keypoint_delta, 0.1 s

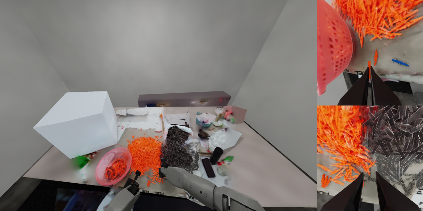R 34 969 320, -3 97 23, 99 0 12, 30. L -261 974 252, -38 82 42, 81 52 -28, 4. Base. Camera 1015, -1 56 83, 100 2 0

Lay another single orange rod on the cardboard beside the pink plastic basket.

R502515500497499501506498502 L490511505496497502503502500 B500500500
